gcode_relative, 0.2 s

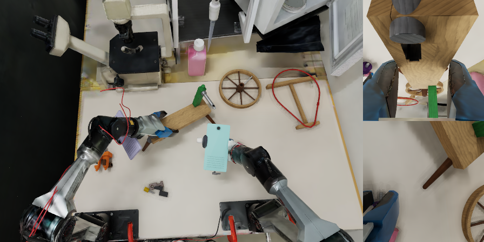R 251 -175 42, 37 25 -89, 93 -17 34, 27. L 336 15 110, 25 -45 -86, 88 47 1, 68. Camera 46 -24 984, 32 -1 -95, -7 -100 -1

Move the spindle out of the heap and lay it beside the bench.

T1 G91 G1 X1.9 Y2.7 Z-4.3 A0.0 B0.0 C0.0 S27.5
T2 G91 G1 X0.0 Y0.0 Z0.0 A0.0 B0.0 C0.0 S30.2
